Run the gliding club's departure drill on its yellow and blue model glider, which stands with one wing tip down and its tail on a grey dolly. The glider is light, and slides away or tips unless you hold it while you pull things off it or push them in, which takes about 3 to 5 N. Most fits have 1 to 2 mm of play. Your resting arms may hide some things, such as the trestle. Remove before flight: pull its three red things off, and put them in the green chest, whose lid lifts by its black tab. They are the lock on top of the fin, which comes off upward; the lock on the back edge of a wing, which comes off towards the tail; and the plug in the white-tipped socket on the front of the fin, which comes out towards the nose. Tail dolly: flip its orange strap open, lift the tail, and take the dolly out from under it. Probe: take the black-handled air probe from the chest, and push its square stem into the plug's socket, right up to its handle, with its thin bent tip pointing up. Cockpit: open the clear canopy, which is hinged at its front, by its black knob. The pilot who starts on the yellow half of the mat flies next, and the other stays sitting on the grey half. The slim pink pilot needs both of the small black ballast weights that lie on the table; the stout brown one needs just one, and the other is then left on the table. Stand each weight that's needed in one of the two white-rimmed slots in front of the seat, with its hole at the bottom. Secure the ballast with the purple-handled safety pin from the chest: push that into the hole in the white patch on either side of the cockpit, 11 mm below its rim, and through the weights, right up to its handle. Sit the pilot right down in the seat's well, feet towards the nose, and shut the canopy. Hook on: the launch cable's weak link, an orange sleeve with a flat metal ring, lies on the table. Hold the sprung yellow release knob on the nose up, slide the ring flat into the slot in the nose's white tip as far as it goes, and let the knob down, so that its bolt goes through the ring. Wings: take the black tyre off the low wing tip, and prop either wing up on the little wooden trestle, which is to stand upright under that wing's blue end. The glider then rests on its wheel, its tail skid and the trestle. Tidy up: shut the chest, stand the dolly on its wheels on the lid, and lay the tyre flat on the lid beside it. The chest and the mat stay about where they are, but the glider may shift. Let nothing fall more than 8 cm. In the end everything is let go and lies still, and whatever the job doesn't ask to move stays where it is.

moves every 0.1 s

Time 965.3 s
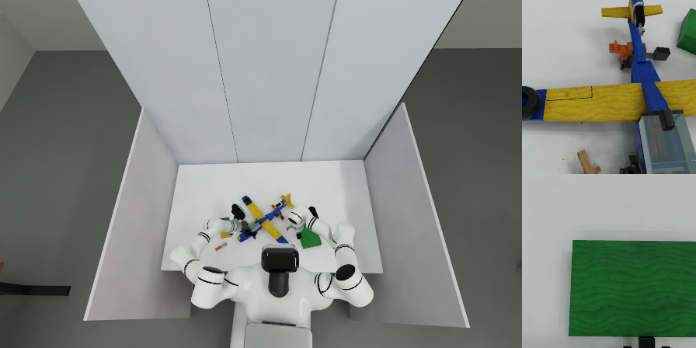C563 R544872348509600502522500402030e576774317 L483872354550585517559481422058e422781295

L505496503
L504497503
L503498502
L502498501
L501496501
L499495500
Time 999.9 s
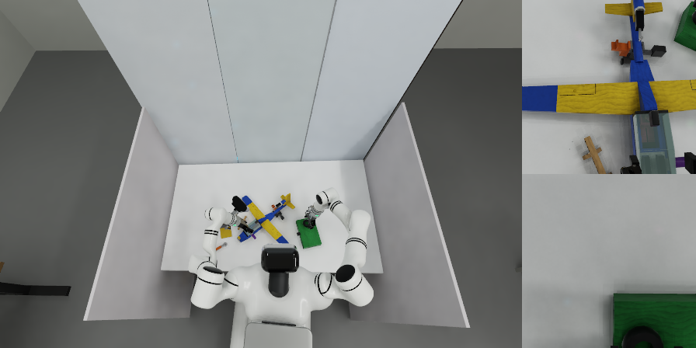C563 R559866363488599497522499402055e590759325 L478860354538592508561481423056e440790294

L506510502e494497502
L506510502e492497503
L504509502
L502506502
L503506502
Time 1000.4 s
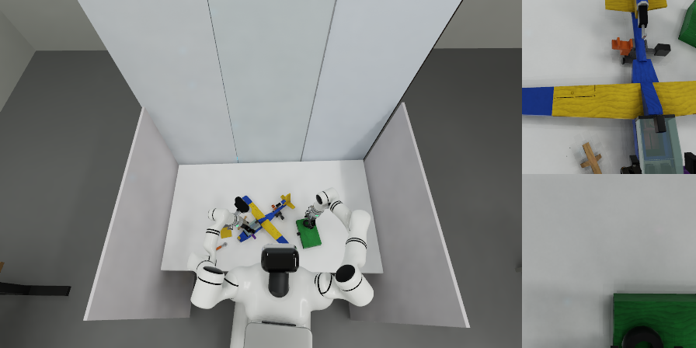C563 R559866363488599497522499402055e590759325 L481864355538592508561481423056e439789295

L504507502
L505506501e494497503
L504506501e492496503
L501505502
L501505501
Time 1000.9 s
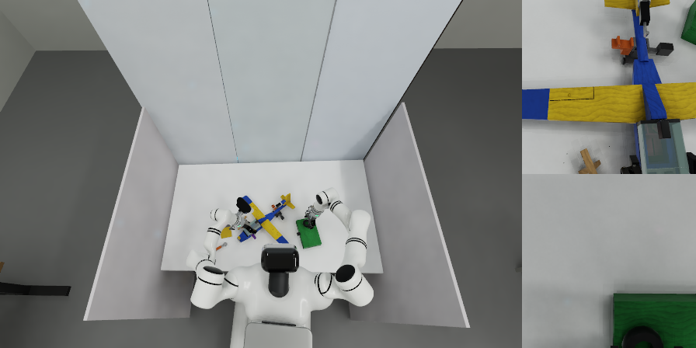C563 R559866363488599497522499402055e590759325 L483867355538592508561481423056e438788297

L503504501
L502503500
L502503501e494497503
L502503501e494496503
L500503501
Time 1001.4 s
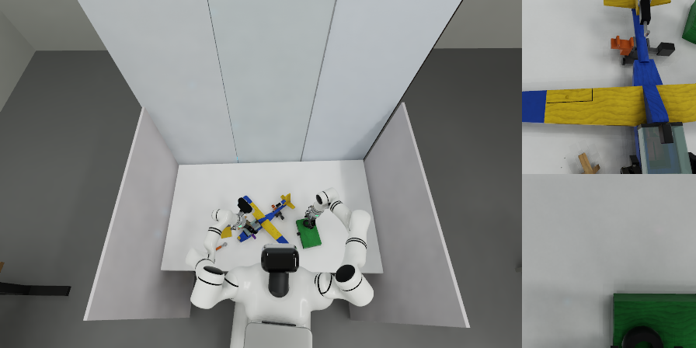C563 R559866363488599497522499402055e590759325 L484869355538592507561481423056e437787297

L500503501
L501503501
L502503501
L503502500
L502502500e495497503
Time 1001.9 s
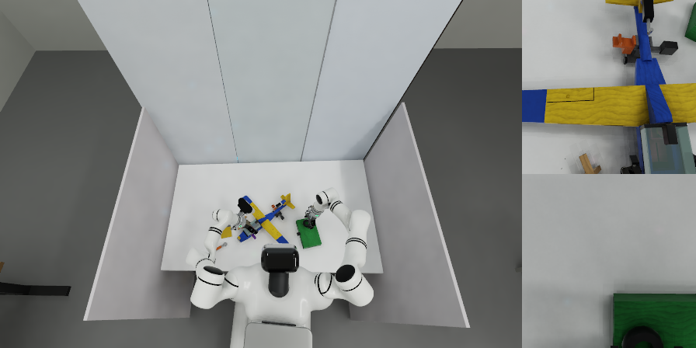C563 R559866363488599497522499402055e590759325 L484870356538592507561481423056e438787298

L502503500e494496503
L499503501
L500503501
L501503501
L501502501
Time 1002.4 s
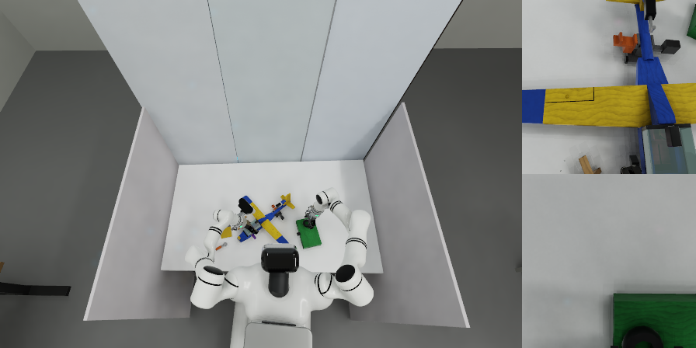C563 R559866363488599497522499402055e590759325 L485872356538592508561481423056e437786299

L502501500
L501501500500500500460
L501501500500500500460
L500500500500500500460
L500500500500500500460e496498501
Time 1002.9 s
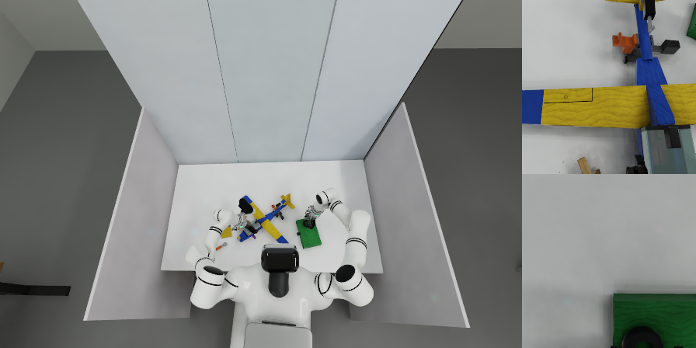C563 R559866363488599497522499402055e590759325 L485872356538592507561481423044e437786299

L500500500500500500460
hold
hold
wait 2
R499500501501497499500e499499501
R496499505503490499500e497498502
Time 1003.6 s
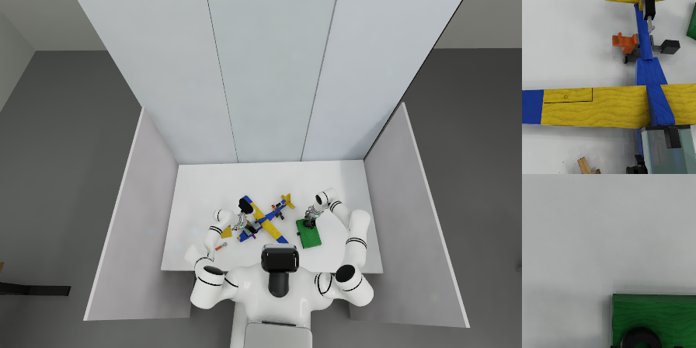C563 R559867363489599497526500403055e589758325 L485872356538592507561481423044e436786299

R491498511506481499500e495496504
R486498515509473498500e493495505
R481497516511465497500e492493506
R476496516511459496500e490492507
R472495515512456496500e489491508
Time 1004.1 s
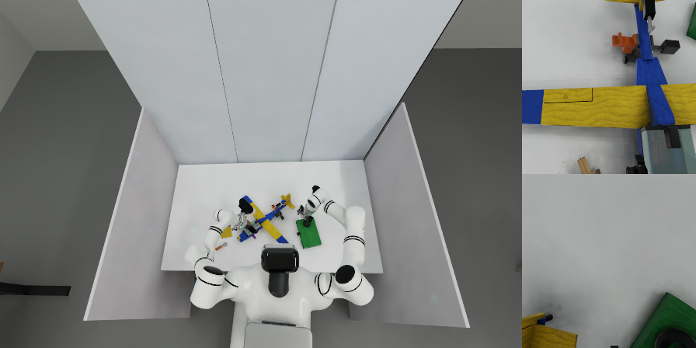C563 R551865370493599509577511437055e586755328 L485872356538592507561481423044e436786299

R467496511512453496500e489490508
R466496505511451496500e489490508
R467496502510452495500e488490507
R468496497509454495500e488491506
R470497493508457496500e489491506
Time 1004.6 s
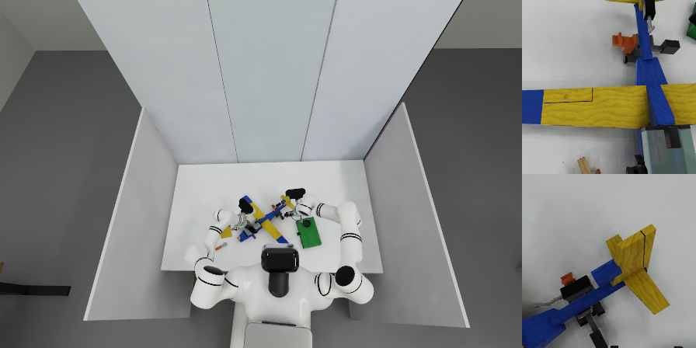C563 R536864371490598519598506521055e581750331 L485872356538592507561481423044e436786299

R473499489507462497500e490492505
R479499490506470497500e492493504
R485499492504478497500e493495503
R491500495502486498500e496497502
R495500497500494500500e498499501
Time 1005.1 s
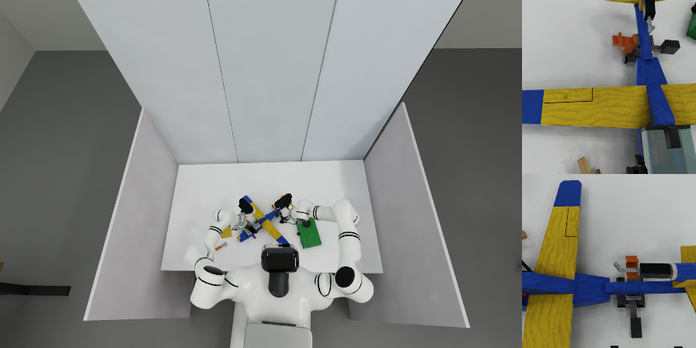C563 R528864367486597521580499560055e578748333 L485872356538592507561481423044e436786299

R497500498
hold
hold
hold
R498503501
R497506503
